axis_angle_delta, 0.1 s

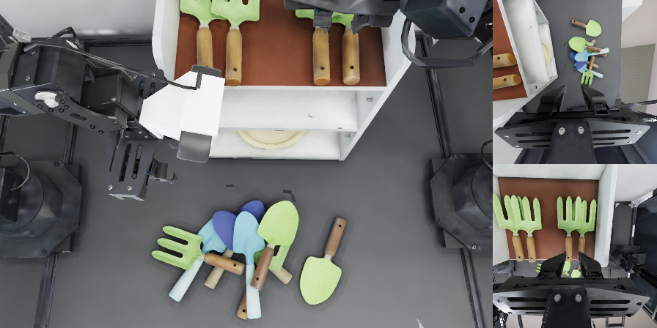R 146 -109 409, 32 -4 -95, -5 -100 2, 29. L 0 108 324, -4 -27 -96, -99 11 1, 37. Camera -160 3 791, 31 2 -95, -1 -100 -2

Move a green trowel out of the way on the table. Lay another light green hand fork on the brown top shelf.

right position: -0.1 -0.5 0.7; rotation: 0.43 -0.56 0.71 0.8; gripper: 2.9
left position: -0.9 -0.4 -2.2; rotation: 0.22 0.14 -0.97 10.8; gripper: 3.8
